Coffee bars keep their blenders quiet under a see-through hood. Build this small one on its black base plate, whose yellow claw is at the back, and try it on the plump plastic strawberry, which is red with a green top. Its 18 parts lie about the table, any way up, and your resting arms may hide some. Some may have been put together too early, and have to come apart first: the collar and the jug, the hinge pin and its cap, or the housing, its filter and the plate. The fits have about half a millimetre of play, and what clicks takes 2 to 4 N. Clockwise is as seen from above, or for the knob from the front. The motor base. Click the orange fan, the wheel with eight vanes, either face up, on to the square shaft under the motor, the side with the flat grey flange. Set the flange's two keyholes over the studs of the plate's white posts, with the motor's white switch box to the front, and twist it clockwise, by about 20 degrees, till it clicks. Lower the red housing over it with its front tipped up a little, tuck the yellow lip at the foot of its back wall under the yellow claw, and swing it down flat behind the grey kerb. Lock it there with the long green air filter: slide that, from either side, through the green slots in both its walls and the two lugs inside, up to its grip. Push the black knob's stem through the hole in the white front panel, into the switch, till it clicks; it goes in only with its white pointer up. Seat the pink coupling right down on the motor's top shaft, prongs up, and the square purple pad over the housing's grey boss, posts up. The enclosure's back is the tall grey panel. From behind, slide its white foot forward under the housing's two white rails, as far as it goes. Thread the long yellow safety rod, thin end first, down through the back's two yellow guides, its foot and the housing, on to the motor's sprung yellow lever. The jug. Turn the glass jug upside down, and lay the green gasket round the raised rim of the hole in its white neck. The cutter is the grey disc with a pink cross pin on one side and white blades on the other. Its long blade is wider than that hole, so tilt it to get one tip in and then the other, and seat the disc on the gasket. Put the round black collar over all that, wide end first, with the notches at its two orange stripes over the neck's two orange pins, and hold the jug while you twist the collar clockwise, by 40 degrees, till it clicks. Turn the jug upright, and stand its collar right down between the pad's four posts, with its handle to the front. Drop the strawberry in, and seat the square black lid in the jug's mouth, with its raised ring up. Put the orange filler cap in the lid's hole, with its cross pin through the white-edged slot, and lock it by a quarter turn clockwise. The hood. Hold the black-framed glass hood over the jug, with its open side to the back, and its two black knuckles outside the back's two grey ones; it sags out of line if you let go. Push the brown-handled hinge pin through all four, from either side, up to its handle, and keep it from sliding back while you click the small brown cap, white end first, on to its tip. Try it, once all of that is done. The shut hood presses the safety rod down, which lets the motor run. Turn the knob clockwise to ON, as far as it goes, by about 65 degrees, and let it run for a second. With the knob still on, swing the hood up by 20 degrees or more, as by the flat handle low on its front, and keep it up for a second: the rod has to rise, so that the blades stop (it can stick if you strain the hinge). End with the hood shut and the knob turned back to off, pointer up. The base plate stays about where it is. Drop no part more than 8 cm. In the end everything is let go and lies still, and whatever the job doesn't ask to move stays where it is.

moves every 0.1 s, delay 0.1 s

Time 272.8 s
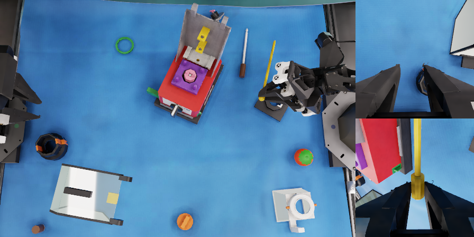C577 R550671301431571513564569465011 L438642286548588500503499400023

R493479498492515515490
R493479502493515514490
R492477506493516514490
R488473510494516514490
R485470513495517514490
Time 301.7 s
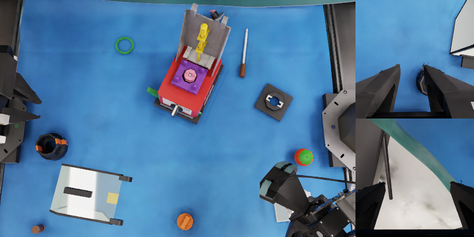C577 R557663223481593469569535564066 L438642286548588500503499400023

R530511525517483493500
R522509518512489495500
R519508518511491495500
R519507518511491495500
R518507519511491495500
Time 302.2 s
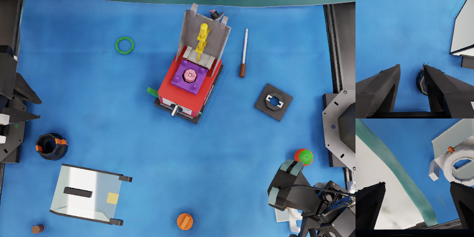C577 R565665230490598484556519581066 L438642286548588500503499400023

R515507514509493495500
R513506513507495496500
R512506512507495496500
R512506512507495496500
R512506511507495496500
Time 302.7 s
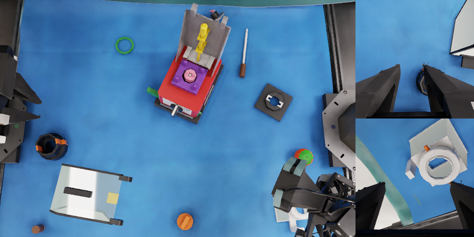C577 R569665235494600493549509586066 L438642286548588500503499400023

R511506511506496496500
R511506511506496497500
R510506509505496497500
R509506506504497497500
R507507505503498497500
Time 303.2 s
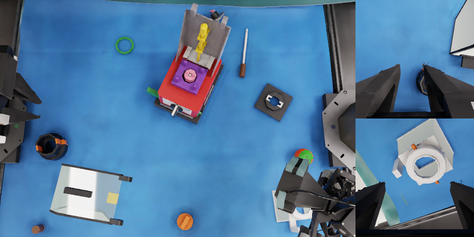C577 R571664238496600498545504589066 L438642286548588500503499400023

R507506504503499497500
R506506504503500497500
R506506504503500497500
R505506503502500498500
R503506502
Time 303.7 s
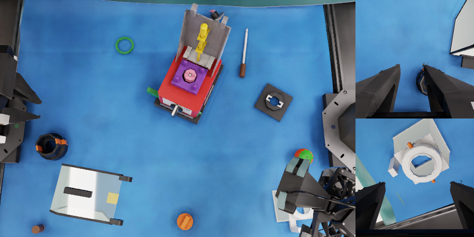C577 R572665239497600499544502590066 L438642286548588500503499400023

R502503501
R501502501
hold
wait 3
R500511500
R501520500
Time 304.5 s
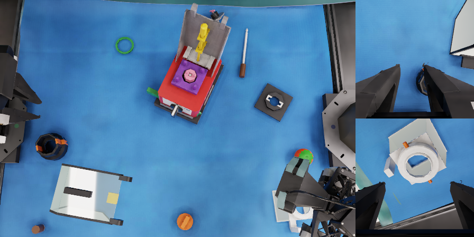C577 R572666239498600500544500590066 L438642286548588500503499400023

R500523500
R499514499
R500511500
R500511500
R500512500
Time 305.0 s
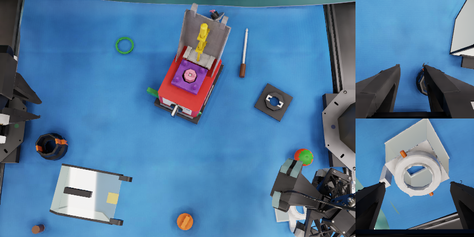C577 R573674239498600501544500590066 L438642286548588500503499400023

R500511500
R500506499
R499505499
R499506499
R500509500
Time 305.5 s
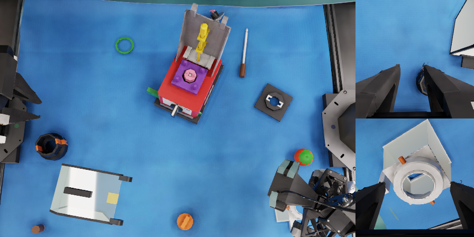C577 R573677239498600501544500590066 L438642286548588500503499400023

R500508500
R500505500
hold
hold
hold
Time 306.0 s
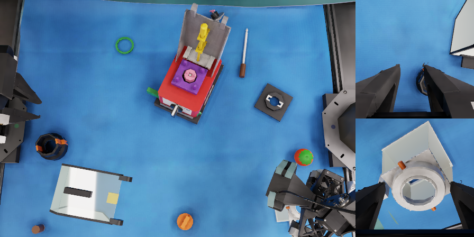C577 R572680239498600501544500590066 L438642286548588500503499400023

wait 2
R500500500500500499460
R500500501500500499460
R500500500500500500460
R500500500500500500460
R499500501500500500460
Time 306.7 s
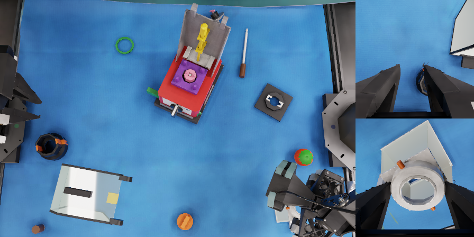C577 R573680239498600500544500590053 L438642286548588500503499400023

R500500501
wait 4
R493487501500495500490
R486475501500490500490
R475475501499485501490
R466480500497482502490
R462487502497480502490
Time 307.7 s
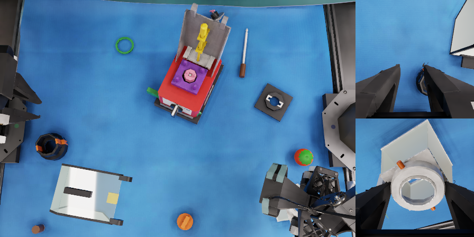C577 R569675241500600501529498596053 L438642286548588500503499400023

R461491503498480502490
R461493505498480502490
R461493505498480502490
R460493508498480503490
R460493509498480503490
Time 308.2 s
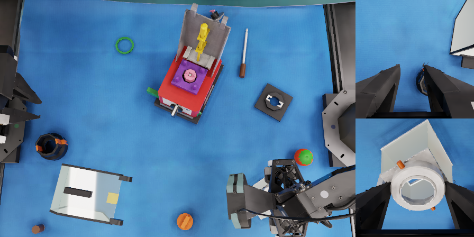C577 R555673245501600500494500600053 L438642286548588500503499400023

R460494512498480503490
R460494514498479503490
R461494515498479503490
R461494516498480503490
R462495518498480503490
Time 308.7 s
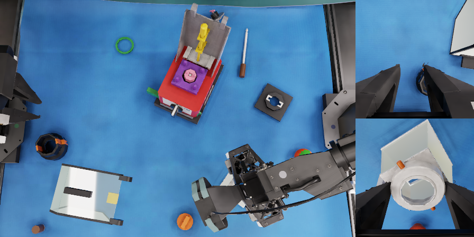C577 R540674253501600499459502591053 L438642286548588500503499400023

R462495520499480503490
R463495522499480503490
R464494523498481503490
R474493515498488503490
R478493514498490504490
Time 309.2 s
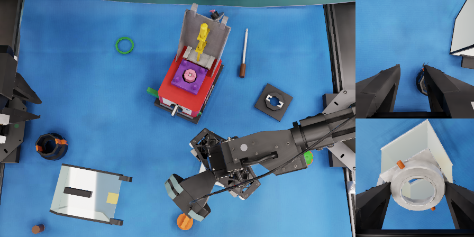C577 R527675264502600498432503573053 L438642286548588500503499400023

R479493512499489504490
R479493511499489504490
R480493511499492503490
R483493509499494503490
R486492507499495503490
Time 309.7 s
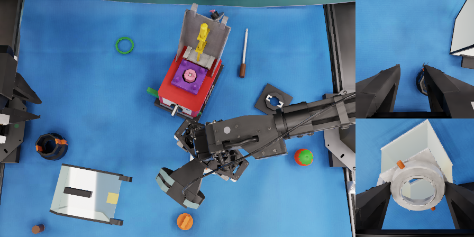C577 R521676270503600498420503560053 L438642286548588500503499400023

R487492506499496503490
R487491505499496504490
R488491505499496504490
R488491505499496503490
R488491504499497503490
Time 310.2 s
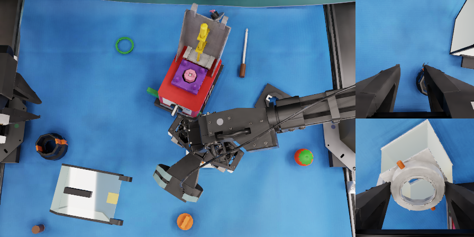C577 R519677274503600498416504554053 L438642286548588500503499400023

R490491502499499503490
R492491499499500503490
R493490498499501504490
R493491498499501503490
R494491498499501503490
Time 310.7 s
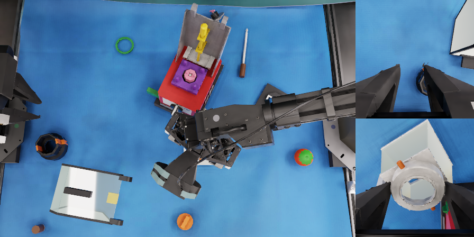C577 R517677275502600498415503552053 L438642286548588500503499400023

R496493499
R498496499
R499496499
R499496500
R499496500
R499497500
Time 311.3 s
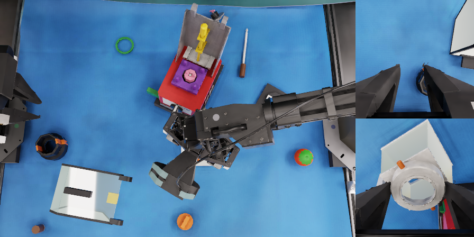C577 R516675275501600497415502552053 L438642286548588500503499400023

hold
hold
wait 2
R500504500
R501509500
R501509500
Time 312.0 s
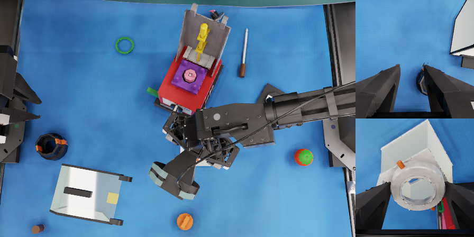C577 R515675274499600497415501552053 L438642286548588500503499400023

R503512500
R504514501501500498490
R506516500501500497490
R507517501501500496490
R506517501501499496490
